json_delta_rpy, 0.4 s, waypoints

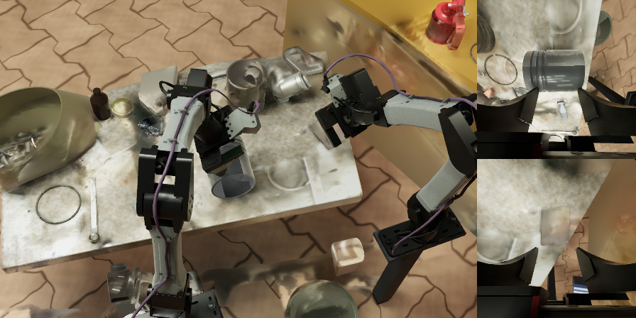R 317 -249 58, 57 7 -82, 24 -97 8, 87. L 313 95 120, -8 -47 -88, -99 14 2, 87. Camera -417 322 1273, 51 -20 -84, -35 -94 1

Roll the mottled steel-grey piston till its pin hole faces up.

{"right": {"position": {"x": 19.2, "y": 14.7, "z": -20.1}, "rotation": {"roll": 0.3, "pitch": -4.3, "yaw": -0.3}}, "left": {"position": {"x": -3.9, "y": -54.7, "z": -14.9}, "rotation": {"roll": -0.7, "pitch": 1.5, "yaw": 1.2}}}
